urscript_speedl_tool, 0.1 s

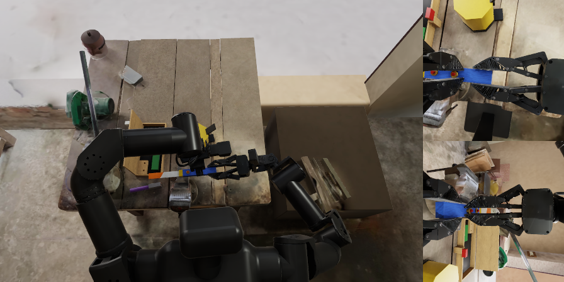R -7 1075 342, -98 20 -8, -8 0 100, 28. L -52 1059 339, 4 100 1, 17 0 -98, 13. Camera 1265, 0 91 41, 100 0 0

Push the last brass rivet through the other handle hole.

speedl(in_tool([-0.015, 0.003, -0.001, -0.01, -0.03, 0.03]), a=5) # right
rq_move(255) # right
speedl(in_tool([0.000, 0.000, 0.000, 0.00, 0.00, 0.00]), a=5) # left
rq_move(195) # left
